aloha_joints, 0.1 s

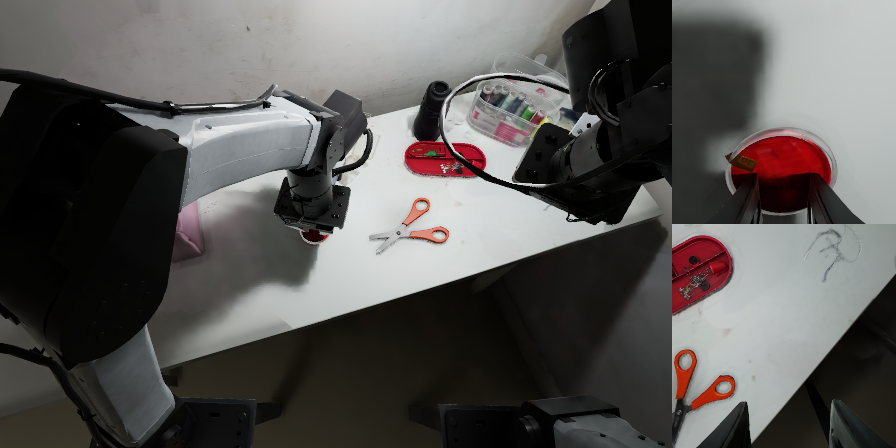R joints 7 74 65 -62 14 34, 279 -237 188, 35 -21 -91, -50 -87 0, 40. L joints -30 114 74 -51 0 -20, 300 54 19, -2 2 -100, -18 -98 -1, 26. Camera 48 5 569, 42 3 -91, 2 -100 -2
[-0.526, 1.989, 1.288, -0.891, -0.004, -0.348, 0.27, 0.117, 1.284, 1.142, -1.086, 0.248, 0.596, 0.41]

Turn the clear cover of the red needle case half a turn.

[-0.532, 1.981, 1.280, -0.884, -0.015, 0.347, 0.26, 0.117, 1.284, 1.142, -1.086, 0.248, 0.596, 0.42]
